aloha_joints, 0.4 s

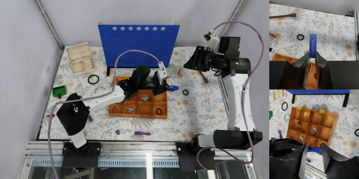R joints -2 79 96 -62 -30 10, 319 -227 346, 65 48 -59, 21 -86 -47, 30. L joints -51 99 72 11 28 4, 262 -146 238, 17 -95 -25, -98 -19 3, 11. Camera -176 25 981, 50 0 -87, 0 -100 0
[-0.898, 1.736, 1.264, 0.199, 0.497, 0.062, 0.12, -0.043, 1.372, 1.681, -1.086, -0.532, 0.166, 0.32]

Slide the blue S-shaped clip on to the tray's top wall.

[-0.799, 1.524, 1.081, 0.392, 0.497, -0.005, 0.00, 0.039, 1.477, 1.782, -1.194, -0.690, 0.206, 0.31]
